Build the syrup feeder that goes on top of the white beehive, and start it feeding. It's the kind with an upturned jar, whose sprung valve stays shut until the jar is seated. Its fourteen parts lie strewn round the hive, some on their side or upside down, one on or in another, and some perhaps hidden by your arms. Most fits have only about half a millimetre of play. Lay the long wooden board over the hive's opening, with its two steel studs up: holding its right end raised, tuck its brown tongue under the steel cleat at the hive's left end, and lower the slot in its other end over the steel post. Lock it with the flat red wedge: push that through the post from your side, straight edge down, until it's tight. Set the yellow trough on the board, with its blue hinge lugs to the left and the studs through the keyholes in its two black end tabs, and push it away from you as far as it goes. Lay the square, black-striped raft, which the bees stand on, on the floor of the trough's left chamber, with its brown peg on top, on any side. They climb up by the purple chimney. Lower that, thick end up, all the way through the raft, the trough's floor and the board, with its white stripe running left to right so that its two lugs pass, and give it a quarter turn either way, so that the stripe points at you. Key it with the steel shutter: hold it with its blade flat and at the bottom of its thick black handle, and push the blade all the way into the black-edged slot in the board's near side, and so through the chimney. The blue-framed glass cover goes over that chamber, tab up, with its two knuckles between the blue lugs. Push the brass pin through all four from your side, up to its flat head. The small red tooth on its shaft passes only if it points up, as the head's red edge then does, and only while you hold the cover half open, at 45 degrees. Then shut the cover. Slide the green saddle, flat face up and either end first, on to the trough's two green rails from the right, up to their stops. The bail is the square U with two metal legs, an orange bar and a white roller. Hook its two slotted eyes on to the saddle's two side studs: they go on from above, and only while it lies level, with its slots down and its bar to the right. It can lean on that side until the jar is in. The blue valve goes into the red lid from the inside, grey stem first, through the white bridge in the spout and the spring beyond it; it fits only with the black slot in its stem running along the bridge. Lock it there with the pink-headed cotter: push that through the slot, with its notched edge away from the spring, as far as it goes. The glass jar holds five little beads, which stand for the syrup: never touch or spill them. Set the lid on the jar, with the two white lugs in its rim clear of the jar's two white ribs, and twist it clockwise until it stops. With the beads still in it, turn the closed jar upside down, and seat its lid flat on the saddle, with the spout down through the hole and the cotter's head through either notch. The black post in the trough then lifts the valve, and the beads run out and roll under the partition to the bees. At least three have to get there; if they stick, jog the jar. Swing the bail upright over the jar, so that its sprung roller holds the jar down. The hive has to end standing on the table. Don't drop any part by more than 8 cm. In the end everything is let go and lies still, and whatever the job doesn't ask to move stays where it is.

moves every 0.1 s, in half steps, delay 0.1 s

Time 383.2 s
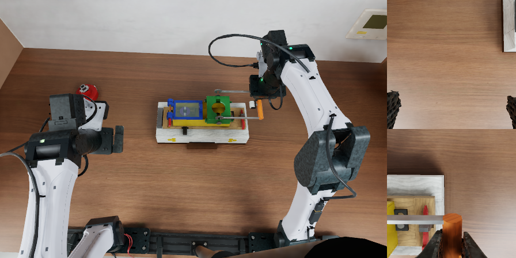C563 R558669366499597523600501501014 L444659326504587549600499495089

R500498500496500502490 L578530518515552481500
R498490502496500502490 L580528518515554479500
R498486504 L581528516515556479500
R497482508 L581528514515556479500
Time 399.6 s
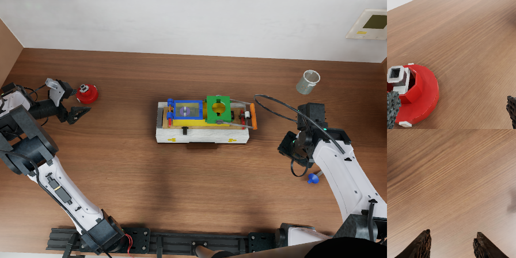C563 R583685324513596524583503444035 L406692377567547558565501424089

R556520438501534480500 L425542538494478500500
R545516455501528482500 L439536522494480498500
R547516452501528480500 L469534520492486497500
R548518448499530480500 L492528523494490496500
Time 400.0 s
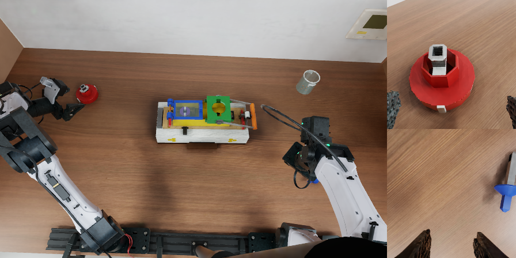C563 R588687316523594524574500432035 L396697384560549563571503430089

R550518444499532480500 L500528526496492496500
R547514452499528482500 L508528522494494494500
R536512467497520486500 L513526513494496494500
R531516480497514488500 L508520505494498494500
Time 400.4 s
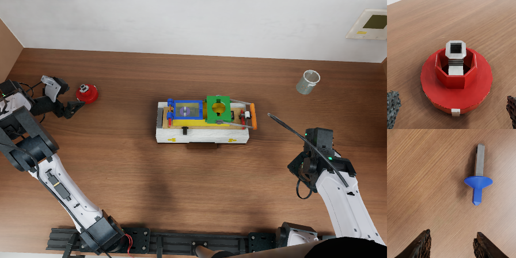C563 R593689309530593522565497424035 L395699387558549565574503433089

R527524486497512490500 L502516500496498496500
R527526486495510490500 L500514496496498496500
R525524486493508490500 L500514498
R525524486493508492500 L500514498
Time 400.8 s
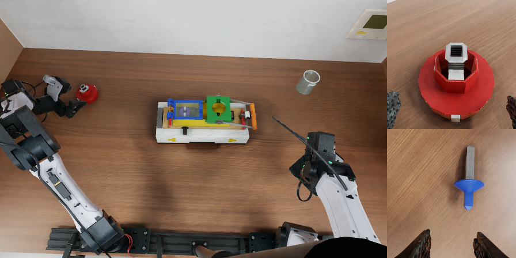C563 R596691307533592522561497421035 L396700388558550565574502433089

R523526486493506492500 L500512498
R523528484491506493500 L500508498
R519526485489504493500
R517520485489502493500
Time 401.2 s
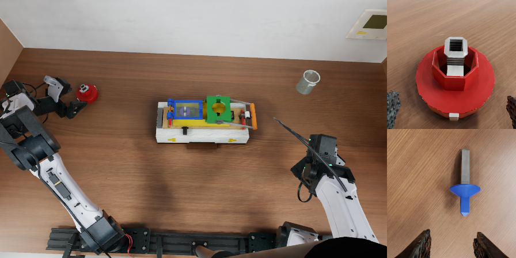C563 R598693307535591522559497419035 L396702388558550565574500433089

R515516487489502493500
R515514489491502493500
R513514489491502493500
R513514489491502493500
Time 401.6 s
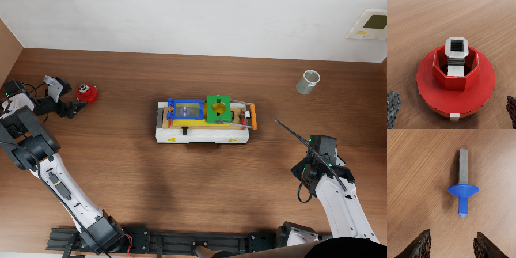C563 R598693307535591522558497419035 L396702388558550565574500433089

R511510489492502495500
R508504493496500496500
R504502498
hold
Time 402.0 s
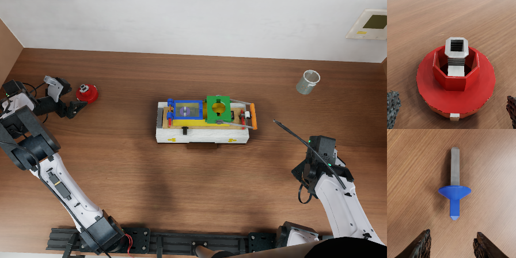C563 R600695305538591518558492419035 L396702388558550565574500433089

hold
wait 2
L504504502
L506508506
L511512507
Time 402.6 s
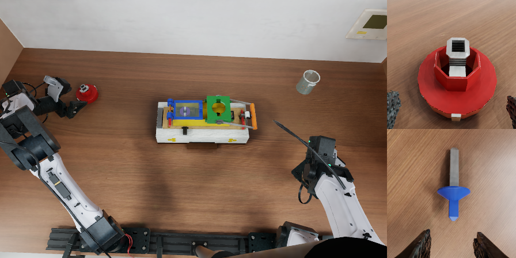C563 R600695305538591518558492419035 L395702389557550565575501433089

L517514509
L519514507
L516514503496500496500
L512512501
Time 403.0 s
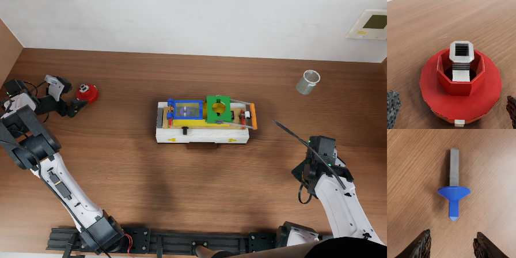C563 R600695305538591518558492419035 L396702390557549566575502434089

L510510499
L510508499
L508506499
L508504499
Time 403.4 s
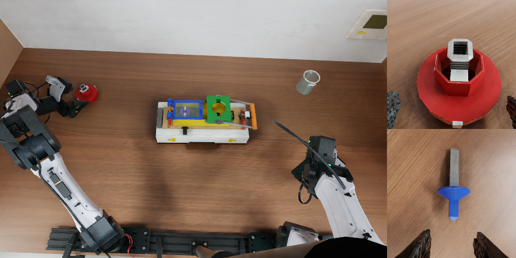C563 R600695305538591518558492419035 L396703390557549566575501434089

L506502502
L504502500
hold
hold
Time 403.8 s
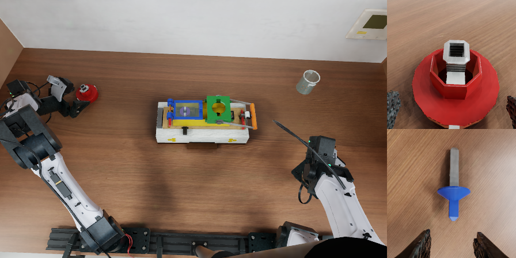C563 R600695305538591518558492419035 L397703390557549565575500434089

hold
L500502502
L502502502
L502504504
L504504506
L504504506
L504504506
L505506508
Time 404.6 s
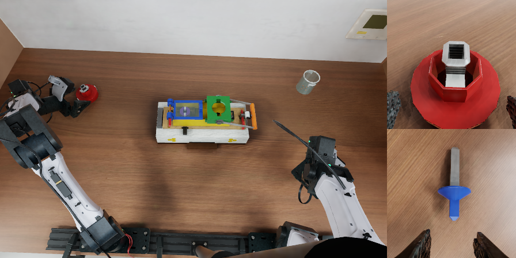C563 R600695305538591518558492419035 L398704391557550565575500434089

L507508510
L511510511
L511510511
L513512511
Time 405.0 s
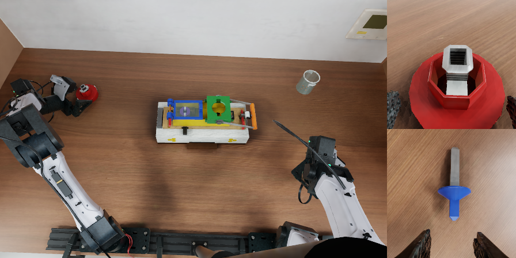C563 R600695305538591518558492419035 L399705392557549565575501434089

L511512511
L509510507
L507510508
L507510508
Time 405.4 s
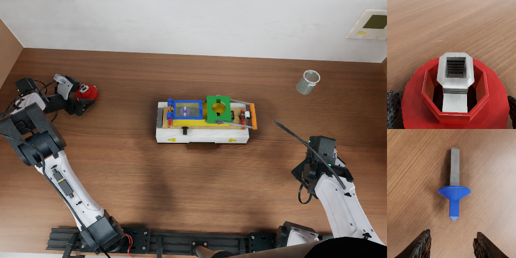C563 R600695305538591518558492419035 L401706394558549565575501434089

L506508506
L504506504
L502504502
hold
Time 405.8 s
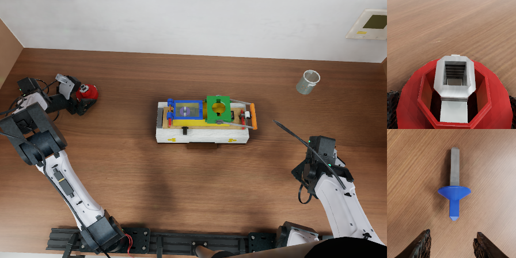C563 R600695305538591518558492419035 L402707395558550565575500434089

hold
L500502502500500500460
L500502502500500500460
L500502500500500500460
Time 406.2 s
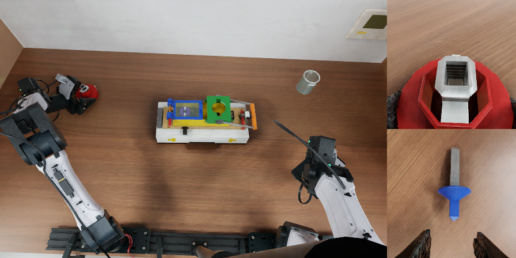C563 R600695305538591518558492419035 L402707395558549565575500434079

L500502500500500500460
L500502500500500500460
L500478500
L500456500
L500434500
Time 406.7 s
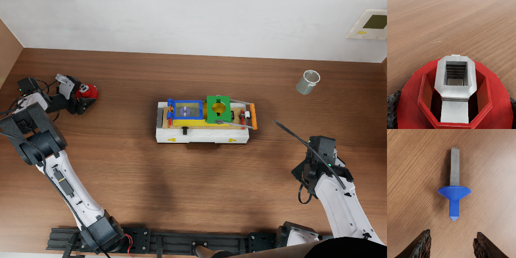C563 R600695305538591518558492419035 L402707395558549565575500434079

L498412502
L494414506506500506490
L489418513511500509490
L487420517513500511490
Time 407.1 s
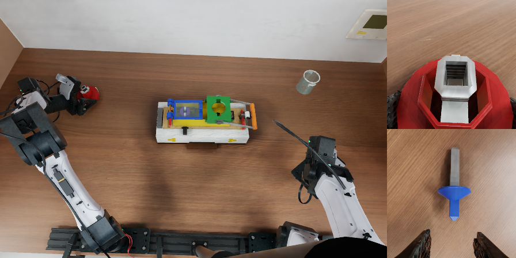C563 R600695305538591518558492419035 L403706392560551562575492434079

L485420519515500511490
L485420519515500511490
L485420519515500511490
L489426517515502509490
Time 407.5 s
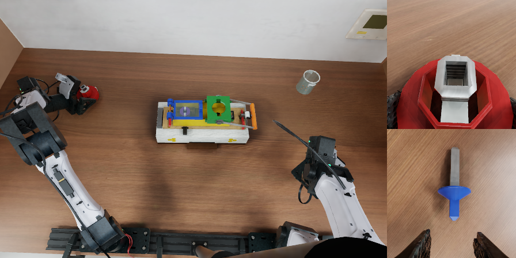C563 R600695305538591518558492419035 L403706393560552562575492434079

L493438513515502507490
L496466506508502503490
L502492500
L504506500
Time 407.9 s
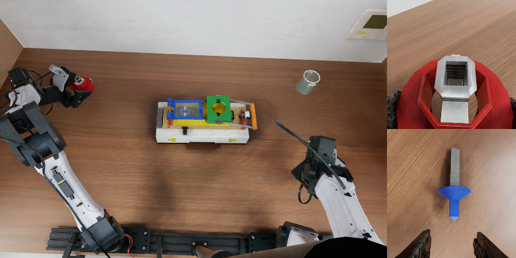C563 R600695305538591518558492419035 L401695395557551565575500434079

L504508498
L504508498
L502508498
L502508500
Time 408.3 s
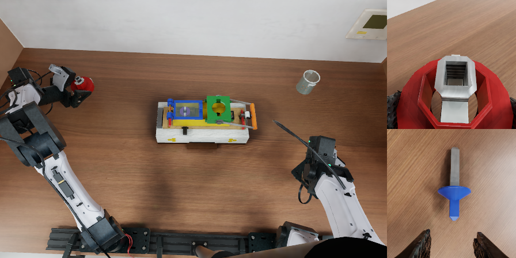C563 R600695305538591518558492419035 L401695395557550565575501434079

L502510500
L500510500
L500510500
L500510500
L500510500
L502512498
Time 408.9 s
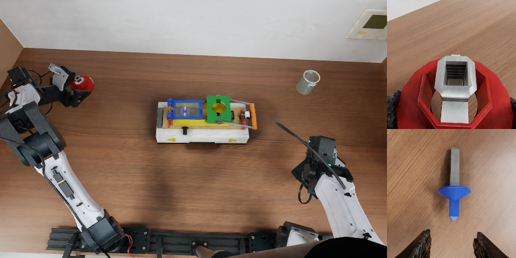C563 R600695305538591518558492419035 L401694395558550565575501433079

L502512498
R504508502496500496500 L502512498
R506516504492500495500 L500510498
R508520503489500491500 L502510498
R512520503489500489500 L500506498
R512520503489498489500
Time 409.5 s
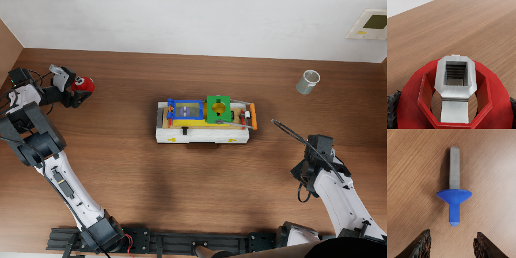C563 R601698306539591515558488419035 L401696395558550565575500433079

R512520501489498489500
R508512499491498491500
R508510499493498492500
R508510499498498494500
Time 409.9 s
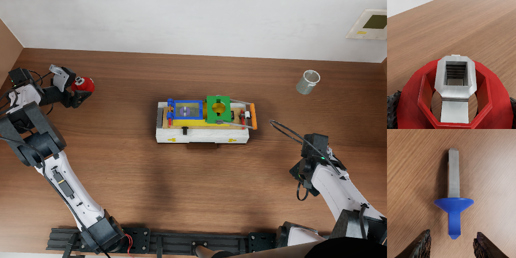C563 R602701307541590511557483420035 L401696395558550565575500433079

R508512499498498494500
R510514495496498494500
R512514497496500496500
R512514497
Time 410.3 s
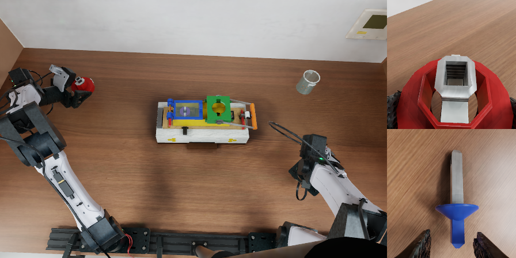C563 R603703307543590512558483420035 L402696395558550564575500433079

R510508495
R508504493
R506500496
R506500496
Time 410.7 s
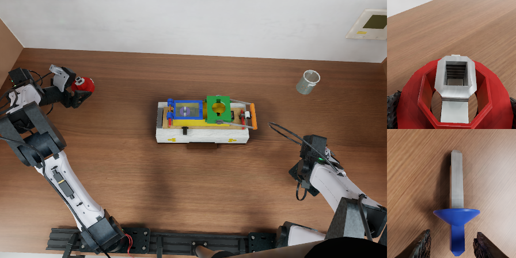C563 R603705307543590511558482420035 L402696395558550564574500433079

R506500496
R506500496
R504500498
hold
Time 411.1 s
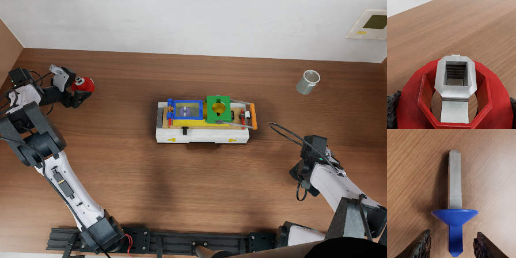C563 R604705307543590511558482420035 L402696395558550564574500433079

hold
hold
hold
hold
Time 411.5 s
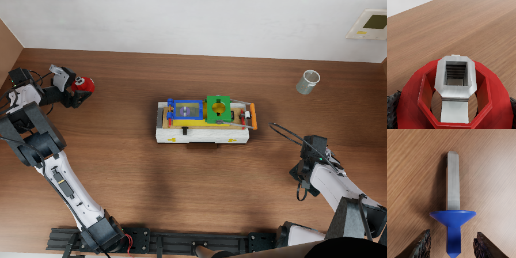C563 R604705307544589510558481420035 L402696395558550564574500433079

R500500500500500500465
R500500500500500500465
R500500500500500500489
R500500500500500500490
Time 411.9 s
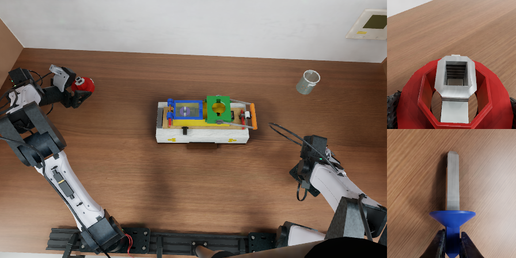C563 R604705307544589510558481420011 L402696395558550564574500433079

R500500500500500500490
R500500500500500500490
R498476500
R498454500
R499430508504498500490
R502414528512498497490
R504430534516498497490
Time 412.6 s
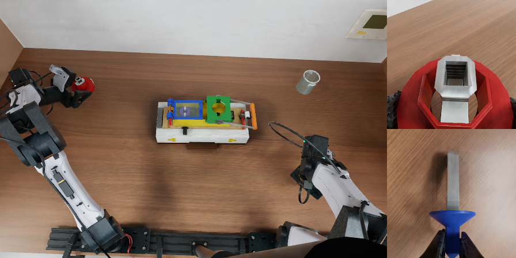C563 R603700303543590505558477422011 L402696395558550564574500433079

R504454530514498497490
R501472520508498497490
R501474518508498499490
R503474518508498499490
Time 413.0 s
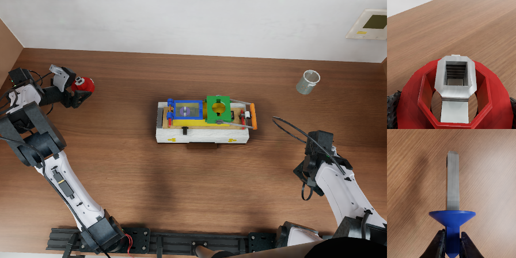C563 R604696305543590507558478421011 L402696395558550564574500433079

R501474520508498497490
R499478518508498499490
R501488508
R498494504
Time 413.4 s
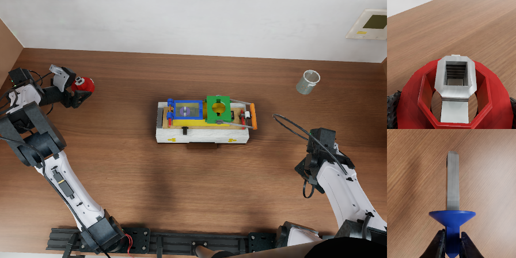C563 R604693307544589510558480421011 L402696395558550564574500433079

hold
hold
hold
hold
R472496496501492508490 L521488482488496497490
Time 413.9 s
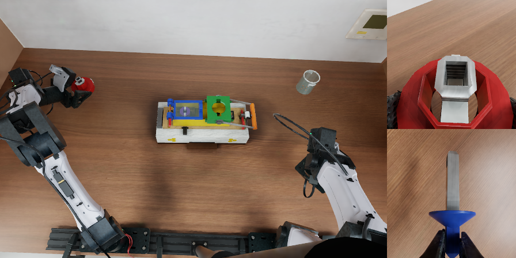C563 R604693307544589510558481421011 L402696395558550564574500433079

R443490490499484516490 L540474465476494496490
R433488493501480520490 L549464456471492494490
R425486495504478524490 L553434460472492500490
R417486494504478528490 L555418458472492502490
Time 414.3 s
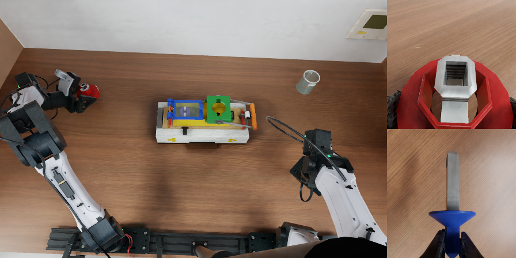C563 R596691304537592512566483427011 L407698389560555558575486435079

R425490495504480526490 L547430460474490502490
R423490496504482526490 L547444458472490502490
R417488490502480528490 L552456448466488498490
R423488492502482526490 L547462452468490500490
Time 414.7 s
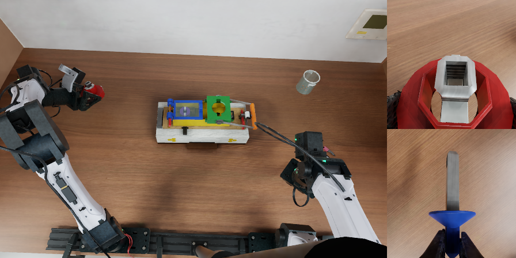C563 R586689303525596516576491435011 L415690383560561551576476440079

R421486494502482528490 L549456452470490500490
R415488490500480530490 L553454450468488500490
R423490490500482526490 L549460452470490502490
R421488488500482528490 L551460452470490502490
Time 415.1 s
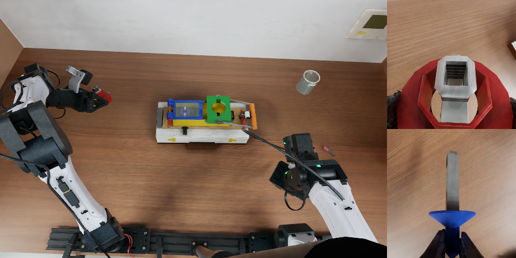C563 R572686301508598519585502448011 L424686374561569539577460450079

R415486486498480530490 L552464446466488500490
R423488488498484528490 L546468449470488500490
R421486486496482528490 L548468448470488502490
R416486482496480528490 L552470444466488500490
